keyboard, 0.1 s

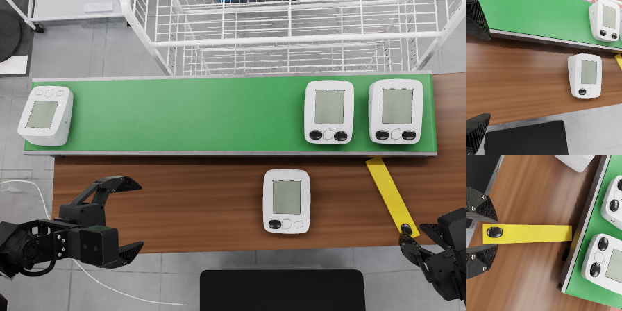R 254 817 -1, -17 89 43, 93 0 37, 31. L -249 733 33, 47 86 20, -1 24 -97, 97. Camera 905, -12 98 19, 99 12 0

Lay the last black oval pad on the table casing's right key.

R> x1
